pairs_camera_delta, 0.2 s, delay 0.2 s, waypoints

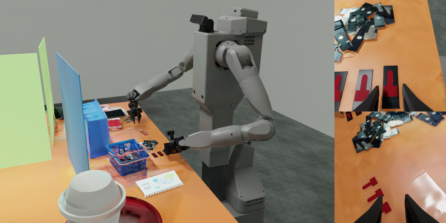R -213 73 2148, 19 84 -50, -97 24 4, 27. L -1 234 1869, -39 27 88, 90 -8 42, 28. Camera 883, 0 -94 -34

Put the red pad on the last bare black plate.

R: position x=-1 y=+0 z=+0 rotation rx=+0.0 ry=+0.1 rz=+0.0 grip=+1 | L: position x=+7 y=-53 z=-38 rotation rx=-0.1 ry=+0.1 rz=+0.2 grip=+1
